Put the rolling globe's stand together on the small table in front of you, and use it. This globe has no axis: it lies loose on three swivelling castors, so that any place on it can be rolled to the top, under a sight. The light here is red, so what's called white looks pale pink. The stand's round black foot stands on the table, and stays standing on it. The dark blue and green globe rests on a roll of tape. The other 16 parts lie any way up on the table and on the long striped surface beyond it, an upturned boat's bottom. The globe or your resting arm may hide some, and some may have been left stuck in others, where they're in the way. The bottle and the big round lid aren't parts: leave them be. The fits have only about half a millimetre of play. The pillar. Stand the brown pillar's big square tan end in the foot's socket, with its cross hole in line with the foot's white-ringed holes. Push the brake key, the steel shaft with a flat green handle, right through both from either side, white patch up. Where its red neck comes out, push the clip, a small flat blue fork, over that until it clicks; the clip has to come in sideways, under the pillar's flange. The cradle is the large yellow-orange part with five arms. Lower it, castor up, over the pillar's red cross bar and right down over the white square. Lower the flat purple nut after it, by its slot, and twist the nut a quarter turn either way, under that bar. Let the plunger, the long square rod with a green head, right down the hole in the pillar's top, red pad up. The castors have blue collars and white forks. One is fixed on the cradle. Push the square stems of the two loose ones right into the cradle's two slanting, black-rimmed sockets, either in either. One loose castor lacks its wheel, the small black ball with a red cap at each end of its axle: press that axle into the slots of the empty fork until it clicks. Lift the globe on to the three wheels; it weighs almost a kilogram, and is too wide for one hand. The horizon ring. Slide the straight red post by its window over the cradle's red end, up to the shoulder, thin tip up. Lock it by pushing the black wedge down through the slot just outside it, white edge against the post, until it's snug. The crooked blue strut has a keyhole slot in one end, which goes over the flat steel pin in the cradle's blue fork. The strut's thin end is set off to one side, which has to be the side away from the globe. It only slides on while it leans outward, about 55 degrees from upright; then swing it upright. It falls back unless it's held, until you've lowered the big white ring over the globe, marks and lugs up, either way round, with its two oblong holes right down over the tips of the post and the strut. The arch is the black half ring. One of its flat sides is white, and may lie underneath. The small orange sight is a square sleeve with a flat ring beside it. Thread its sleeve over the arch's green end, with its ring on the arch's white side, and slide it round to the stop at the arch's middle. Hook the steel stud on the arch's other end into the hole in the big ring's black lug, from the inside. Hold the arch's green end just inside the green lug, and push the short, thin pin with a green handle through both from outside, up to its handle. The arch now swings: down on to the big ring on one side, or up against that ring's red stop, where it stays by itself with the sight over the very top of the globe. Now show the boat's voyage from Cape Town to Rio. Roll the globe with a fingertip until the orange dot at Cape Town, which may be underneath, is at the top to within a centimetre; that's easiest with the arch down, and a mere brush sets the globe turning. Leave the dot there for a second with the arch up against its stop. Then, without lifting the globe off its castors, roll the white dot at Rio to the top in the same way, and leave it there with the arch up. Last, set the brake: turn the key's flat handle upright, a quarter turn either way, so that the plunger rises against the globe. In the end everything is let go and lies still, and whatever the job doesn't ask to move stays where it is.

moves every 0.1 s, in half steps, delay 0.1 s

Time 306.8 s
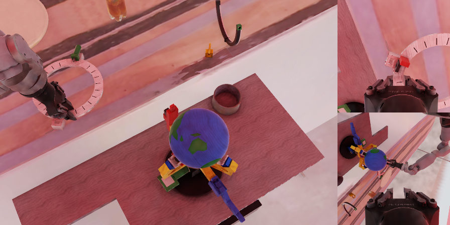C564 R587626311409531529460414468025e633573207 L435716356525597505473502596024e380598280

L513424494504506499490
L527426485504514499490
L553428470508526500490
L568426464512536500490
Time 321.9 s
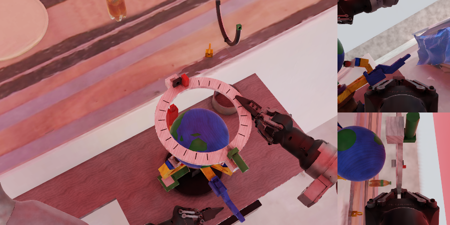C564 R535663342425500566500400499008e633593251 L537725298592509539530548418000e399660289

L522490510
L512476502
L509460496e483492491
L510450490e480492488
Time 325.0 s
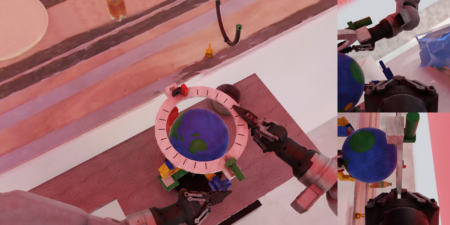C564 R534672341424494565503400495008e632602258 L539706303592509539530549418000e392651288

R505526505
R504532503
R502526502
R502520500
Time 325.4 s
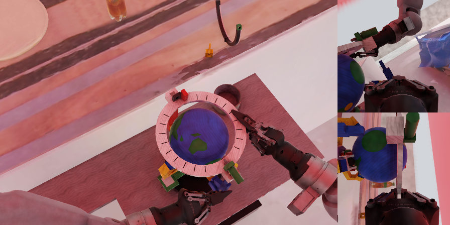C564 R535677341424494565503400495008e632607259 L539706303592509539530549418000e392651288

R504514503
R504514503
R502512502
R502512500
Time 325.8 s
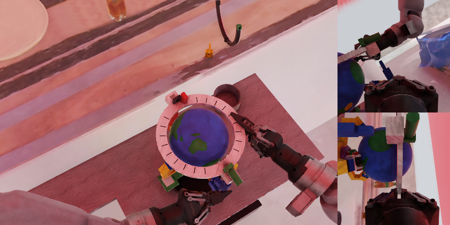C564 R535680341424494565503400495008e632609260 L539706303592509539530549418000e392651288

R502512502e502518498
R502510502e502516498
R506504503
R504500503
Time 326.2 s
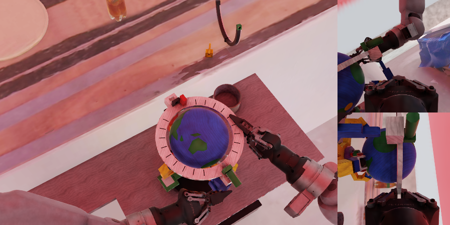C564 R534683341424494565503400495008e632611261 L539706303592509539530549418000e392651288

R504500503
R504500503
R504500503
R504500503
R504500501
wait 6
R502502500
R504504501
R504508501
R502510498
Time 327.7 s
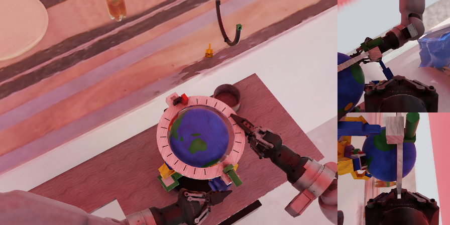C564 R535682342425494565503400495008e632611260 L539706303592509539530549418000e392651288

R500510498
R498508500
R496508499
R496506499
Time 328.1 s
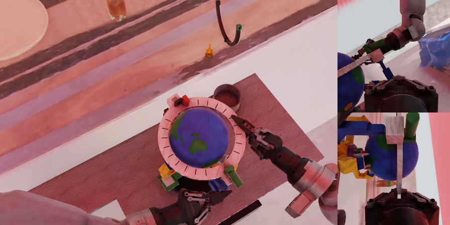C564 R536684342425494566503400495008e632612261 L539706303592509539530549418000e392651288

R498506500
R498506500
R496508501
R495506503
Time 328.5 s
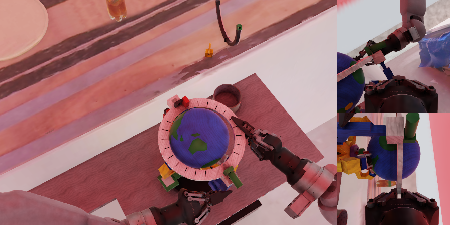C564 R536686342425494566503400495008e631613261 L539706303592509539530549418000e392651288

R495506503
R495504503
R496504501498500500493
R498502502
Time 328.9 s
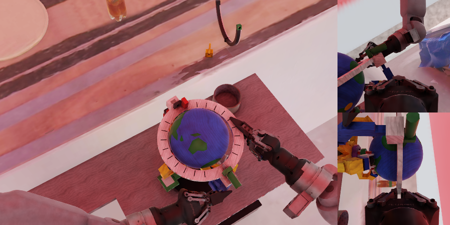C564 R535687342425495565503400495008e631614262 L539706303592509539530549418000e392651288

R498502502
R498502502498500498493
R498504502
R498504502496500497493
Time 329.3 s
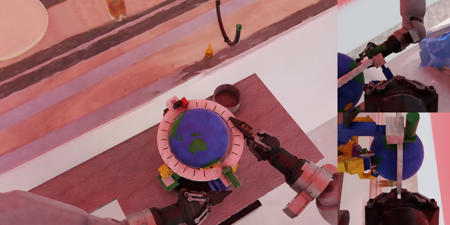C564 R535687342425495566502400496008e631614262 L539706303592509539530549418000e392651288

R498508500494500497493
R498512500493500497493
R498514500
R500518498
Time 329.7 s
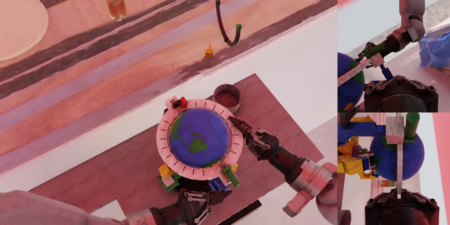C564 R535688342425498566501400498008e631613262 L539706303592509539530549418000e392651288

R500518498e502516498
R500520498e502518498
R500518498
R500512500
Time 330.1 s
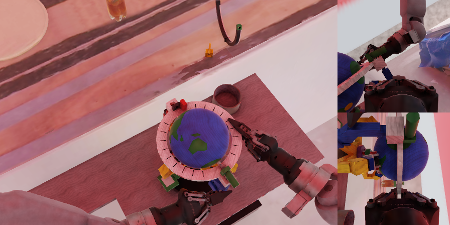C564 R535690342425499566501400499008e631615262 L539706303592509539530549418000e392651288

R500514500
R500514498
R500510498
R500508498
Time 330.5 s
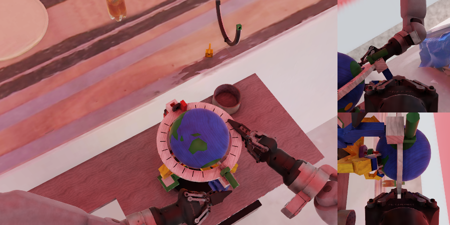C564 R535691342425499566501400499008e631616262 L539706303592509539530549418000e392651288

R500508498
R500508498
R500508500
R500500500
R500500500
hold
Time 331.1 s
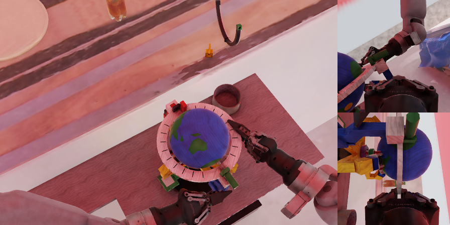C564 R535692342425499566501400499008e631616263 L539706303592509539530549418000e392651288

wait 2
R500498500500500500515
R500500500500500500515
R500498500500500500513
hold
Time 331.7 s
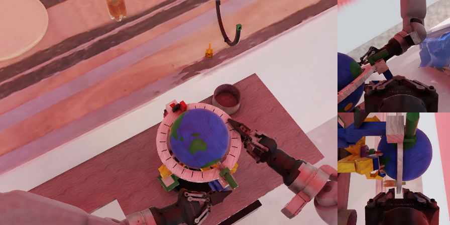C564 R535692342425499566500400500018e631616263 L539706303592509539530549418000e392651288

hold
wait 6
R520500481 L488498489
R541500465 L476496479
R555504458 L450496466
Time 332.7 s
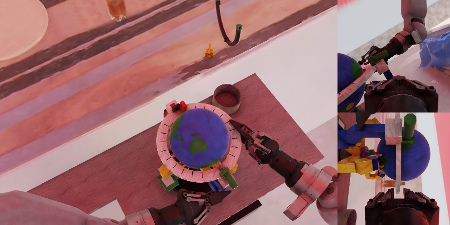C564 R537692340424499566500400499022e632615260 L538705302592509539530549418000e390650287

R553502459 L430492460
R541502479503500493500e523496454 L414494459
R531502498505500487500e517492465 L409490456e431452423
R518498532507500477510 L411488475502494500528e440454423
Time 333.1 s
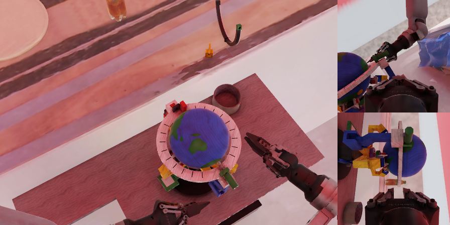C564 R546693334424502565497400499022e636613253 L523704295592509539530549418000e381643278

R510502553508500467510 L418486492504488499528
R501500578513498454507 L417474529509480494522
R499502591515498446500 L409474549511472494506
R496496605518496440500e470454539 L410474574517466495500
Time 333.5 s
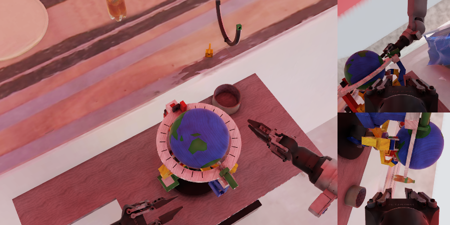C564 R548695345427518566470405493031e634606255 L505699297587504549540552425026e372635266

R495500607518496438500e463460544 L416474586518464493500
R498494614518498440500 L421472593520462494500
R495496611518496438500 L420472595520462494500
R494496613518496438500 L430472596520464494500e503520494
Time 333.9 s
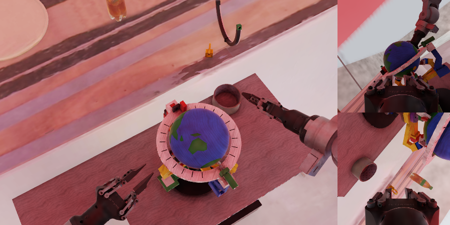C564 R549696366439541568432428483031e625597265 L488692315570492570561558446027e370634264

R495500611516496438500e420466568 L435470602520466494500e505526497
R495502609517496436500e416478565 L457468608515470495500
R493498611518498438500 L476466613513474496500
R489500598515496446500 L502464604511484496500
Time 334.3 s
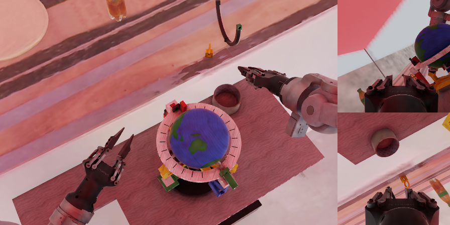C564 R549697385458556572410462477031e611590277 L478687333554482582573560466027e371638264

R493500586511496453500 L519470593506492499500
R501500567509498463500e451516533 L523480568e513524509
R496502550508498471500e473526523 L523484551e509522504
R495504526504500489500 L510498524
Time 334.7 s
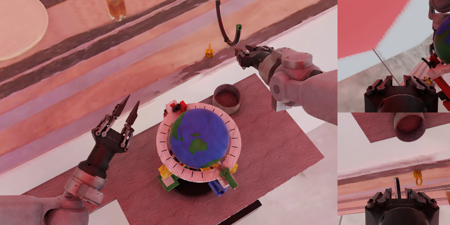C564 R549697403478561576404500473031e594589288 L481681352547477585576560475027e375642269

R492500511 L502500509
L498504502
hold
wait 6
R493518513
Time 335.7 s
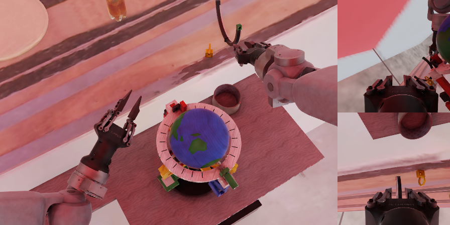C564 R548698405480560577404503473031e593591289 L481680355547477585576560475027e375644269

R490532522
R493530517
R497522518e513542507
R496518520e517546505
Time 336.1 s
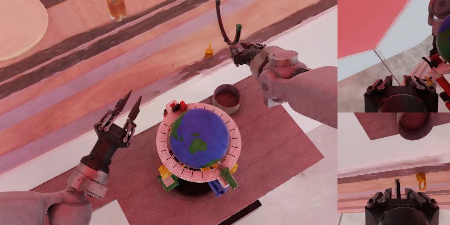C564 R547702408480560577404503473031e591595291 L481680355547477585576560475027e375644269

R499520518
R501516516
R500510512
R498508508e510526500
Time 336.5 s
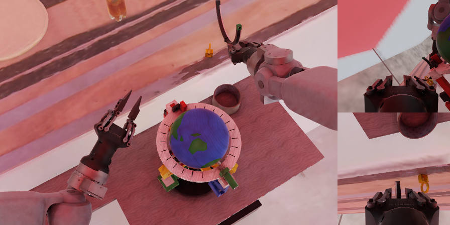C564 R546706412480560577404503473031e592603292 L481680355547477585576560475027e375644269

R498508508e515528499
R502510509
R502508511
R500508510
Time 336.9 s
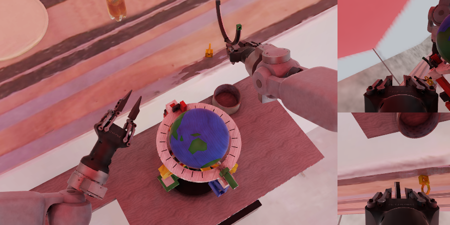C564 R545707414480560577404503473031e593607293 L482680355547477585576560475027e375644269

R497506506e508520500
R502504500498500500469e513516496
R504500501500502502469
R506498501500502500479
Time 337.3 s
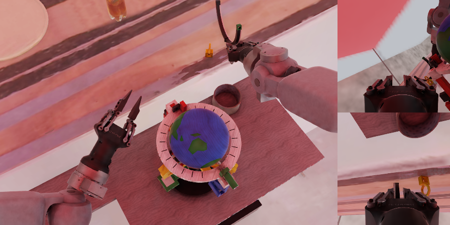C564 R544708415480560577404503472017e594609293 L482680355547477585576560475027e375644269

R504502499500502500489
R504500499500500500489
R502500500500500500489
hold
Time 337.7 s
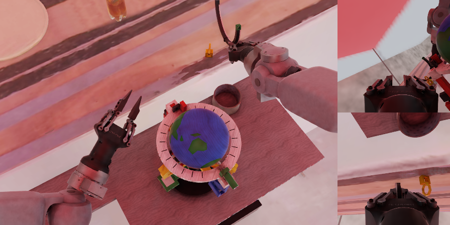C564 R545708415480560577404503473012e594609293 L482680355547477585576560475027e376644269

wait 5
R502472492 L509494518
R503444486498502502490 L518490534
R495426485494506511490 L525482548
R485428481490510520490e539476475 L527482550
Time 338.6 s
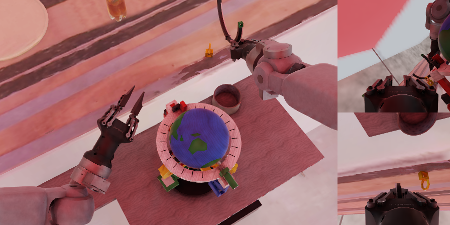C564 R545702413480562576403501475012e596605291 L484680359547477585576560474027e377644271

R474442475482514527490e541492475 L520484543
R469448472479518535490 L516486534
R463444472479520537490 L508494520
R465444471476520538490 L504494509
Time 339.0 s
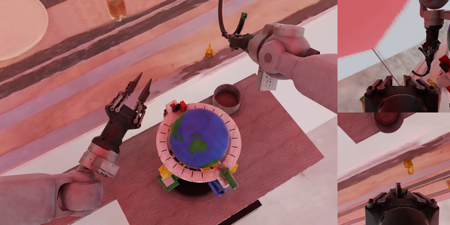C564 R541692408476567570403478488012e603602287 L487678366547477585576560475027e379646274

R465442471476520540490
R469442472476520538490
R467444469476520538490e525512485
R465444471476522538490e525518487
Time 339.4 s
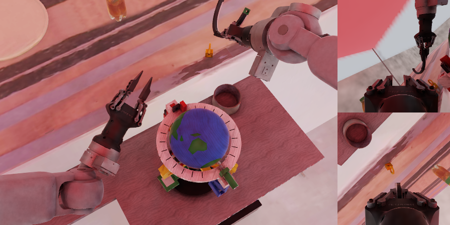C564 R534682401467572561413452509012e607602284 L488678366547477585576560475027e379646274

R463452468474522540490
R463456468476520540490
R467460469476522540490
R469468470474522540490
